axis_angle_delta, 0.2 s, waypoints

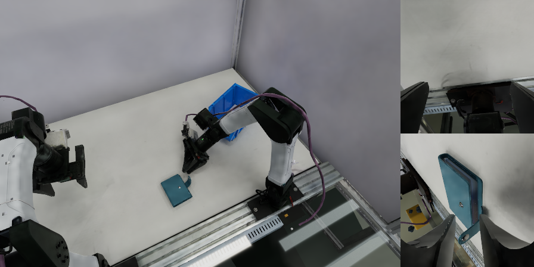R 238 -57 43, -2 81 -58, -1 -58 -81, 27. L 247 303 200, 16 -4 -99, -17 -99 1, 87. Camera -178 82 815, 56 -26 -79, -43 -90 0

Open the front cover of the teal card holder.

right position: 0.0 0.4 -0.3; gripper: 2.6
left gripper: 8.8
